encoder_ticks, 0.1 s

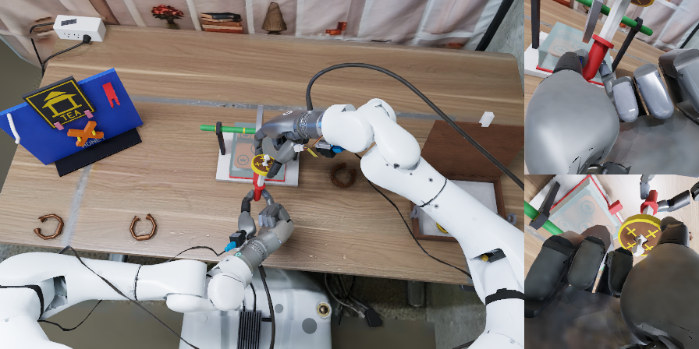R joints -4 -50 -55 -116 -6 -18 56, 485 -13 212, -36 11 -93, -89 -34 31, 57, tips -68 -131 233, -66 -203 232, -28 -136 138, -7 -141 132, 7 -153 121. L joints 14 47 92 -136 137 -39 -46, 447 12 124, 97 25 7, 26 -93 -28, 15, tips -61 155 218, -62 180 219, -32 148 126, -15 158 120, 5 161 111. Camera 110 -17 1036, 39 2 -92, 5 -100 0
2002,1474,1426,732,1982,1843,2690,57,-68,-131,233,-66,-203,232,-28,-136,138,-7,-141,132,7,-153,121,2202,2581,3099,495,3603,1600,1524,15,-61,155,218,-62,180,219,-32,148,126,-15,158,120,5,161,111

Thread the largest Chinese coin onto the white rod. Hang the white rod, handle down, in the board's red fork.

1977,1469,1414,721,1969,1842,2669,13,-68,-131,233,-66,-203,232,-28,-136,138,-7,-141,132,7,-153,121,2202,2581,3099,495,3603,1600,1524,0,-61,155,218,-62,180,219,-32,148,126,-15,158,120,5,161,111
